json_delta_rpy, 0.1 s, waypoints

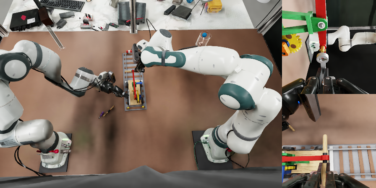R 435 -10 205, -2 42 -91, 100 5 0, 9. L 251 56 189, -45 -89 0, -1 1 100, 8. Camera -154 -9 1117, 41 -2 -91, -3 -100 2

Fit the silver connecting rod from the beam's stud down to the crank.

{"right": {"position": {"x": -0.1, "y": 0.0, "z": -0.2}, "rotation": {"roll": 0.7, "pitch": 0.0, "yaw": -0.2}, "grip": 0.00}, "left": {"position": {"x": 1.3, "y": -12.0, "z": -2.4}, "rotation": {"roll": -0.1, "pitch": 0.0, "yaw": 0.0}, "grip": 0.00}}
